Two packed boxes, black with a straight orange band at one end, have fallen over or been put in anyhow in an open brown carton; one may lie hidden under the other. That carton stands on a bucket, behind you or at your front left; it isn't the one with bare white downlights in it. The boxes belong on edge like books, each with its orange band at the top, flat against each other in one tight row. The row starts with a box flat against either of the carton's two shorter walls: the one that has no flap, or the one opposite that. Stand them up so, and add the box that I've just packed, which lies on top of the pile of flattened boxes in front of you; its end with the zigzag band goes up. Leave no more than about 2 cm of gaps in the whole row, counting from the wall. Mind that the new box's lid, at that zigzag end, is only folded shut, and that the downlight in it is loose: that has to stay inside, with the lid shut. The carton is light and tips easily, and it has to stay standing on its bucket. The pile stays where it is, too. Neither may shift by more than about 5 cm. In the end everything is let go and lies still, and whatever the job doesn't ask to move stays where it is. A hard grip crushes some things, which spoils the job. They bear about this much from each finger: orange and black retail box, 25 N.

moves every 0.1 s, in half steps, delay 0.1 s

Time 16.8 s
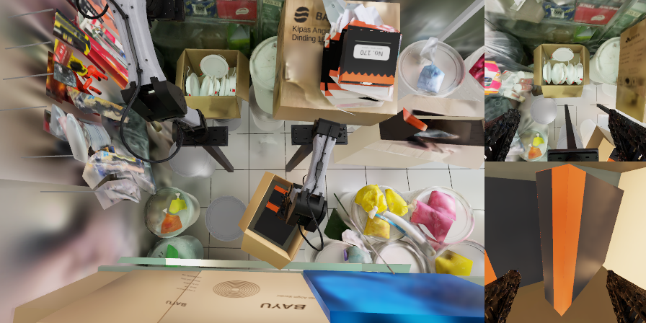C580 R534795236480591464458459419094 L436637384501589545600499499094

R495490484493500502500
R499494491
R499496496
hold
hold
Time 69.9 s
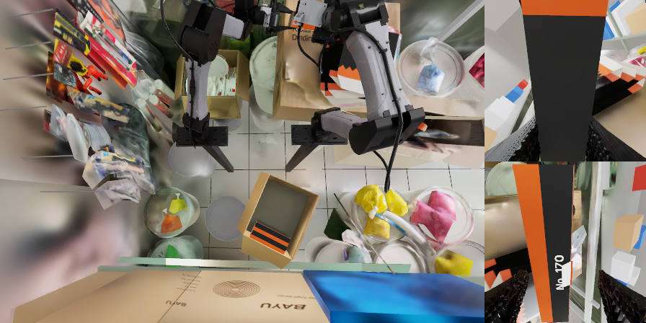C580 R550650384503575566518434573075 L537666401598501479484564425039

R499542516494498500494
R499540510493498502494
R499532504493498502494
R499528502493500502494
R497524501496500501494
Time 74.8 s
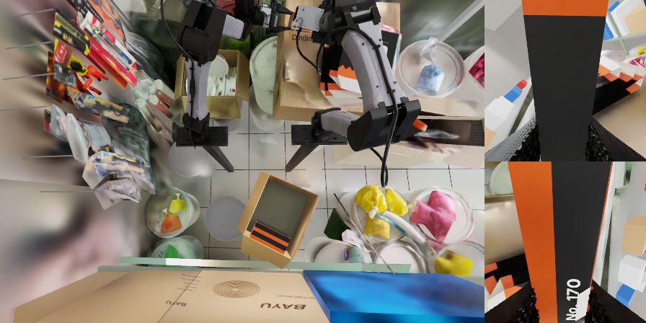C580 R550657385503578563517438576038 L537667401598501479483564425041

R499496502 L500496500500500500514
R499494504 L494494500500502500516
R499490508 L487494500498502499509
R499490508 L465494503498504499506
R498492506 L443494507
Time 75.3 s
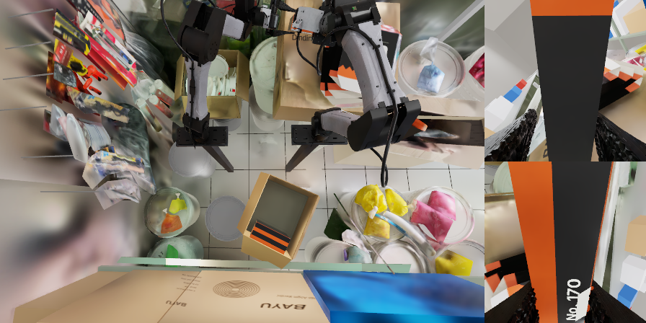C580 R551658385503579561517439577039 L535667402598502479483564425060

R487496500501494498500 L410494523498498499500
R475502492497488497500 L391494532498492499500
R445510476489472494500 L374494543498484499500
R416518460484458493500 L370488550498478499500
R389524439478442489500 L368484558500472500500
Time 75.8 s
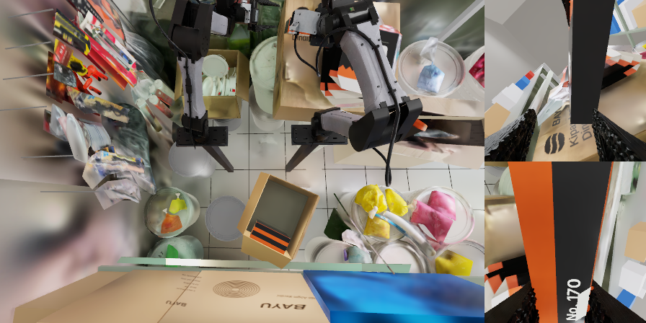C580 R542659381496581558504442581039 L512669415600501493494563423061

R377526426477432488500 L367482560500470500500
R373528410475426486500 L381484554500472500500
R378526402474424483500 L396482548501476498500
R389520388476424482500 L428480533503484499500
R400518379477424480500 L452480524503490499500
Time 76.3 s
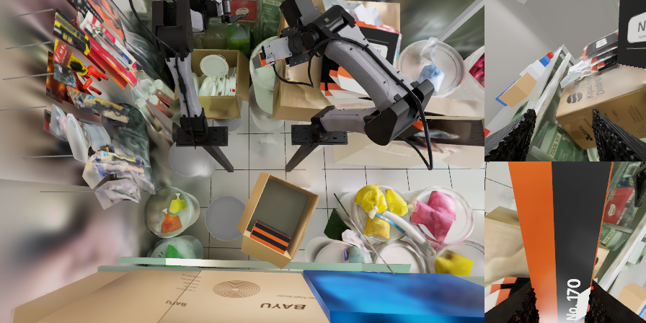C580 R518664362479589540457455578039 L490668426599502513509563423061

R419520367478422478500 L477484512
R433520358479422474500 L491488503
R454522350480420470500 L496490501
R466520346483420469500 L496492501
R488518343485418468500 L496490501
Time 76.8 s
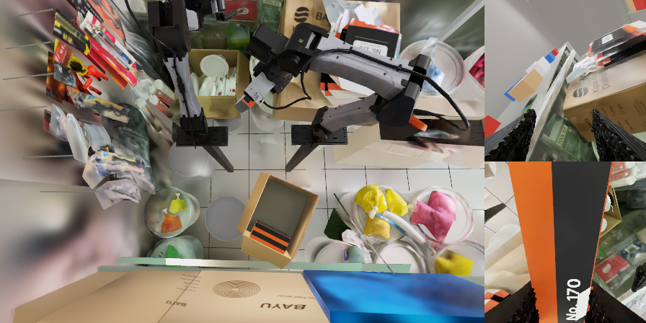C580 R504668334475595519416469545039 L488667427599501515510563423061

R501516343488418467500 L496490501
R505516342490418472500 L496492501
R503520343493420475500 L496492499
R489532345494426479500 L497494497
R476542347497430484500 L499496497
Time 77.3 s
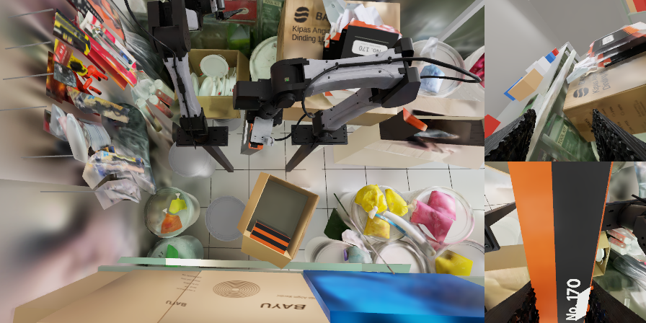C580 R502672303481598503402481493039 L488667428599501515511563423061

R469558351497438489500
R458568350496442494500
R471578350496446494500
R485588352496448492500
R510594354499448491500
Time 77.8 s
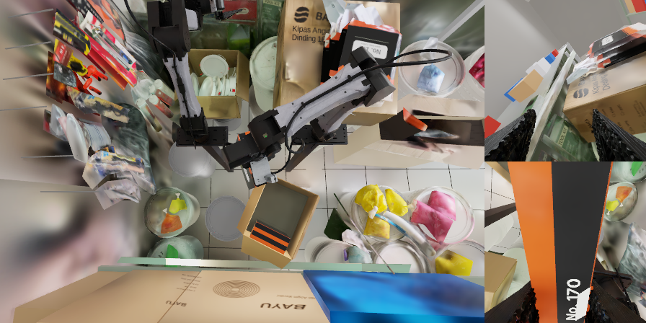C580 R497685277485599497410485459039 L488666427599501514510563423061

R527602359501450490500
R549608369502450488500
R563614377505450485500
R580618391507452485500
R590620399507452485500
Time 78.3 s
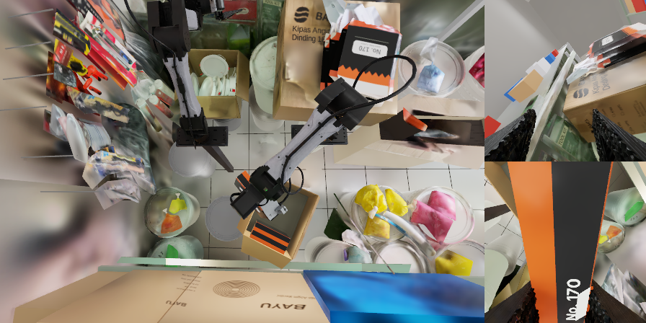C580 R505705249490599494431489429039 L488666427599501514510563423061

R606622414509452484500
R614622428512452483500
R614614453516458484500
R612606473518462483500
R590582500520474483500
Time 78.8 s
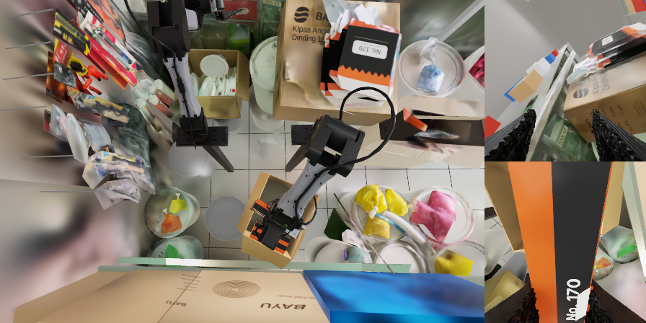C580 R523724234496600496454495411039 L488666427599501514510563423061

R574564520522482484500
R550542529519490487500
R536530531516494488500
R532526531516494488500
R531526533516496488500
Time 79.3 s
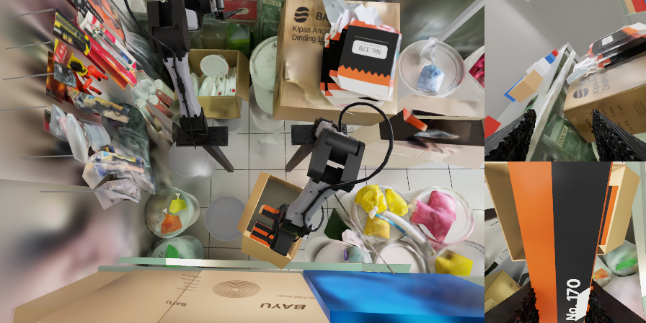C580 R526728233497600498458497409039 L488666427599501514510563423061

R531526533516496488500
R531526533516496488500
R530524531516496490500
R524516529513496492500
R516506522510498495500
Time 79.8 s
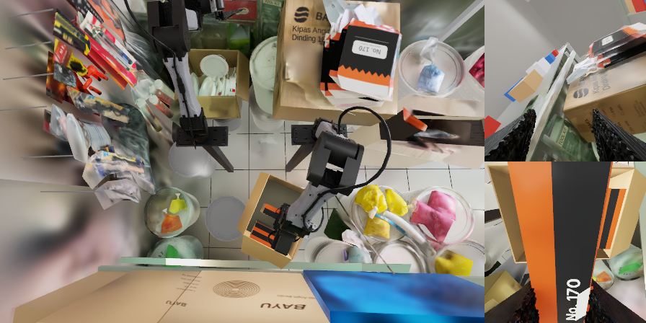C580 R529730235500600502459502409039 L488666427599501514510563423061

R508502515506500496500
R503500509
R503500505
R499500504
hold
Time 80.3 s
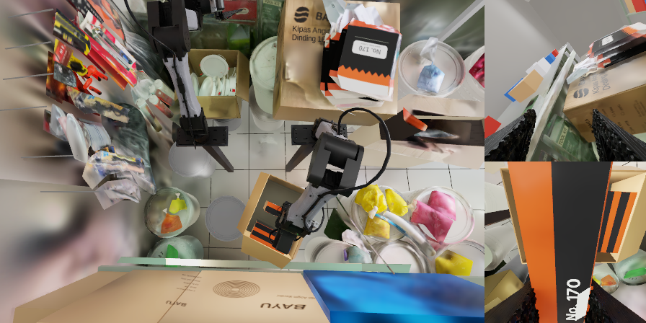C580 R531731237502600505460505409039 L488666427599501514510563423061

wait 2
R490510480491500503500
R482520458480500508500
R474548439473500512500
R466568424464500514500
R467594422464500514500
R468608424464500514500
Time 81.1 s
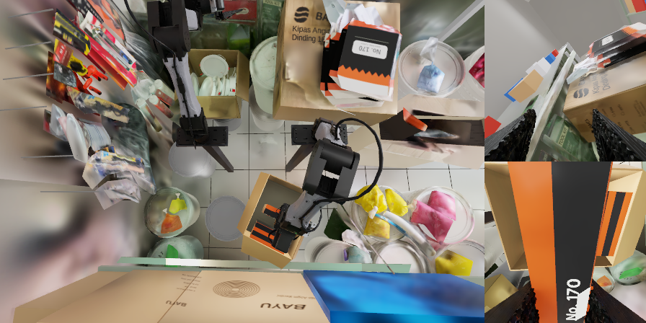C580 R529741233499600498460498408039 L488666427599501514510563423061

R472614436469500511500
R476614446474500508500
R479602455481500506500
R479592453485500506500
R474574443485500506500
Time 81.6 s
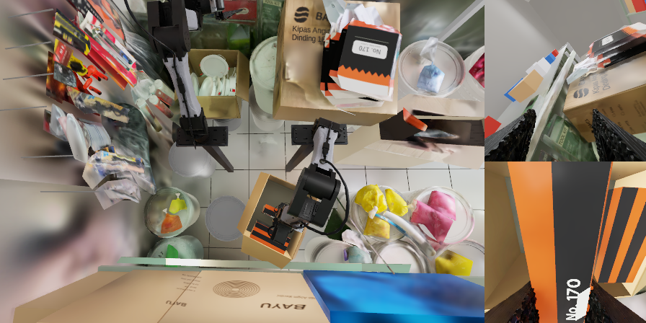C580 R530768234500600497461498408039 L488666427599501514510563423061

R474566439485500506500
R473554441488500505500
R476550446491500503500
R476534446491500503500
R476522450491500503500
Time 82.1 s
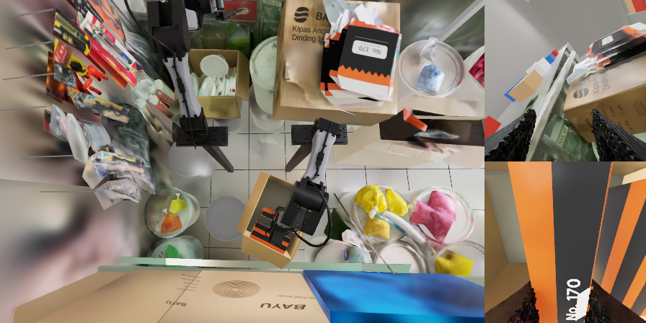C580 R527781228500600496461496408039 L488666427599501514510563423061

R480510458491500503500
R481506462491502503500
R484504472493502502500
R487502477495502503500
R488500479495502503500
